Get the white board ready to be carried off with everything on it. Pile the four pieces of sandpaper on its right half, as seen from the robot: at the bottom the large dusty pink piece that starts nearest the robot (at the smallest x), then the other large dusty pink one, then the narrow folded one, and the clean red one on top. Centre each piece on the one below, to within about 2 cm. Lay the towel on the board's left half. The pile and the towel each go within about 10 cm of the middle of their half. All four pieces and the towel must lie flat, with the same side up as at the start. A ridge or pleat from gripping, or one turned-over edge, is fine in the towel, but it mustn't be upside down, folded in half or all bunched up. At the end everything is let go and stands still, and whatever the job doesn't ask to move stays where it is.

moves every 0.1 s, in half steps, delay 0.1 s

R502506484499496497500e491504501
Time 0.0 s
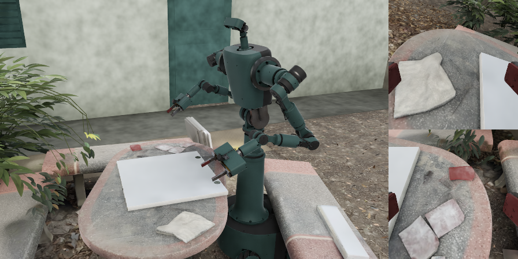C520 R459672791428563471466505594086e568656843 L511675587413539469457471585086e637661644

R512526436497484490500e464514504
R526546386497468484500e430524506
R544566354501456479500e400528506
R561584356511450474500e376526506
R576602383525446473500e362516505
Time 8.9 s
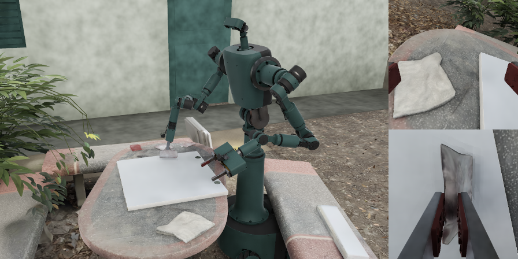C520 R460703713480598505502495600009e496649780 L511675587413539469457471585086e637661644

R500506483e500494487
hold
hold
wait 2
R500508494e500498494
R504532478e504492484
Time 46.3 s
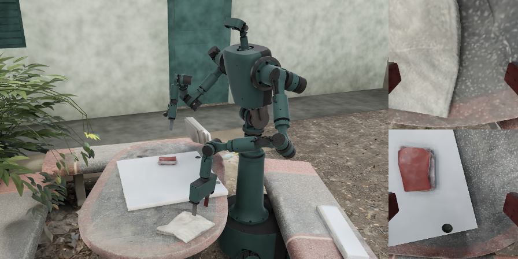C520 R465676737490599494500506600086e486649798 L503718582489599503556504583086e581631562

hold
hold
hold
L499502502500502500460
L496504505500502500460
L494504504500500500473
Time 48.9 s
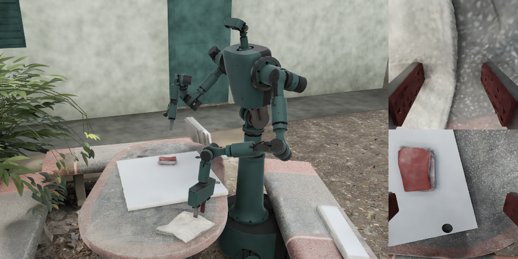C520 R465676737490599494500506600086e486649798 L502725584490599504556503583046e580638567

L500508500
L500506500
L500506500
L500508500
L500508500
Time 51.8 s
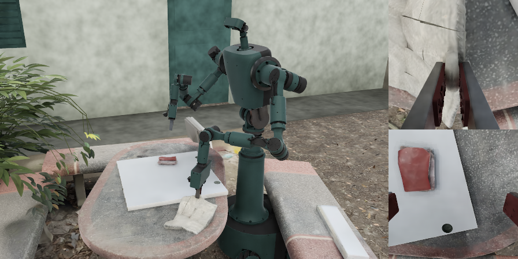C520 R465676737490599494500506600086e486649798 L500706594489599501534503594009e578637568

hold
hold
hold
L496504505500498500492e494504506
L486510521501488498492e481516523
L473518545501478498492e465532545
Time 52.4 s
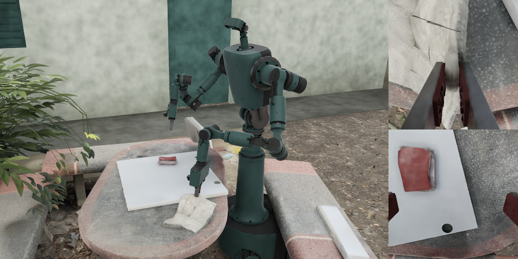C520 R465676737490599494500506600086e486649798 L500708595490599500530503595009e574640572

L461522567503472499492e453542564
L453522589503466499492e444546584
L451516606501462498492e439542599
L451506618500460500492e436534611
L451496625500462500492e439526616
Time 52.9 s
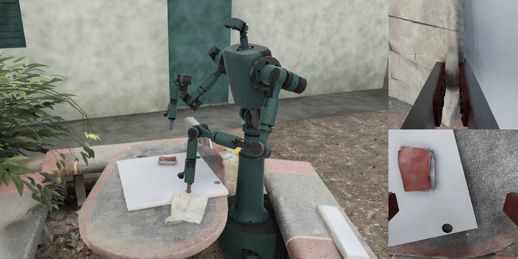C520 R465676737490599494500506600086e486649798 L488713619492600497496502600009e561649593

L456484620499464502492e443514616
L463476614499466502492e453504606
L473474599499472502492e460496592
L481476576499480502492e473494569
L488482545499490502492e483494541
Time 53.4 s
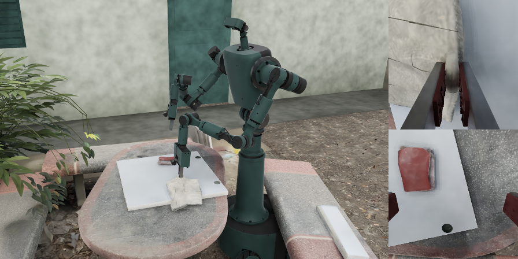C520 R465676737490599494500506600086e486649798 L480707646492599493467504594009e549651617

L496492518e495498515
hold
hold
hold
hold
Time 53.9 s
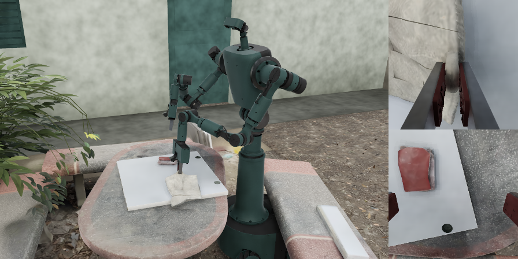C520 R465676737490599494500506600086e486649798 L479706648492599493466504594009e548650622

L495504507e496498505
L487516523e491494518
L481530542e483490534
L475536557502498501492e479484546
L474538565e477480553
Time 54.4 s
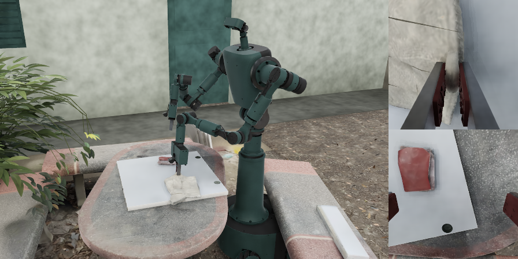C520 R465676737490599494500506600086e486649798 L475714658492599493464503593009e545648629

L479540563e477476553
L483534558e480476550
L487526546500502500493e483480541
L495516526e489486526
L496502511e497494509
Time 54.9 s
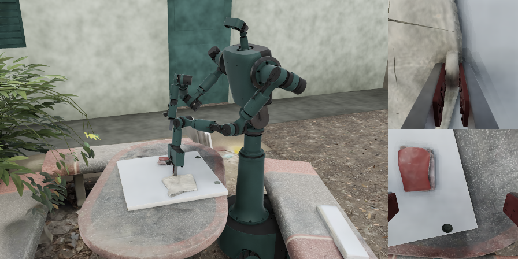C520 R465676737490599494500506600086e486649798 L472720669492599493465503594009e541644638

L499498504
hold
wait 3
L500498500500500500540
L500496500500500500540
L501482498500500500540
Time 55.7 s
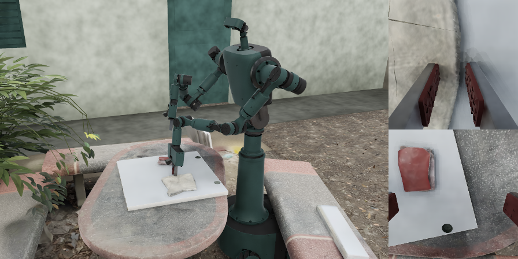C520 R465676737490599494500506600086e486649798 L471720669492599493465503594039e541644639

L501468498500500500522e509506510
L512450491e517516506
L523438485
L535430472
L547426459
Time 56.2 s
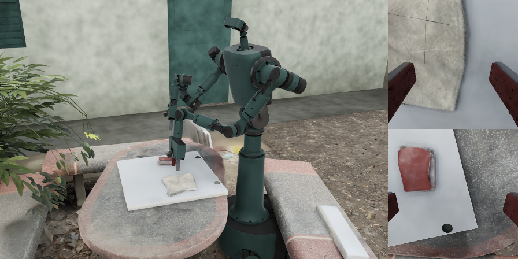C520 R465676737490599494500506600086e486649798 L475705666491599493465503594060e544647637

L552426457
L548424460
L551426459e518514492
L551424459e513512498
L530456477
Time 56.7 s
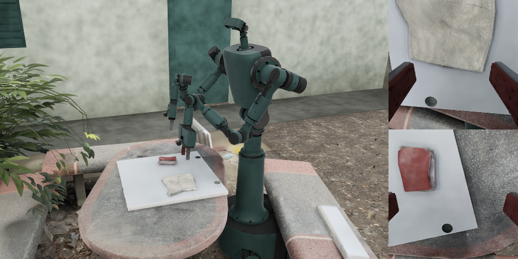C520 R465676737490599494500506600086e486649798 L489684655491599493466503594060e548652632

L506490496
hold
hold
hold
hold
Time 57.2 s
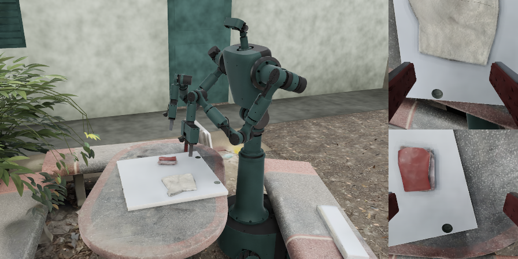C520 R465676737490599494500506600086e486649798 L490682654491599493465503594060e549652631

hold
hold
hold
hold
hold
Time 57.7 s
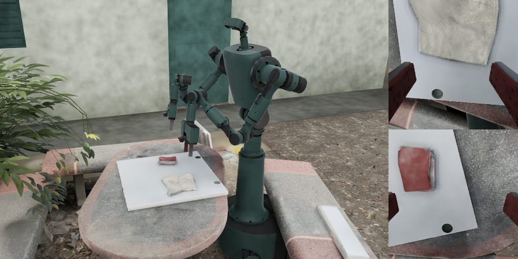C520 R465676737490599494500506600086e486649798 L490682654491599493466503594060e549652631

hold
hold
hold
hold
hold
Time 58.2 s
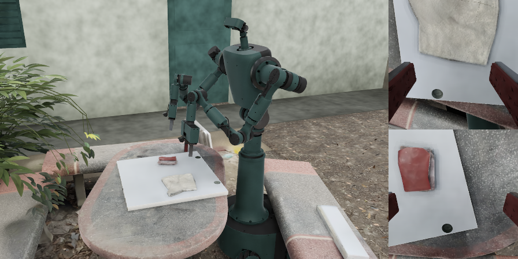C520 R465676737490599494500506600086e486649798 L490682654491599493466503594060e549652631

done
